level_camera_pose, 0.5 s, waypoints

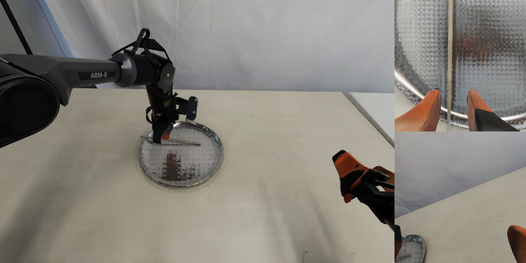R 285 267 188, -3 13 99, 91 42 -2, 100. L -87 417 418, -2 99 16, -11 16 -98, 21. Camera 483, 1 70 71, 100 -1 0
R571567297497513599591542498100 L478604355498599516489516402021

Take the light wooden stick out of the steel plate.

L479617357499598517487517402020
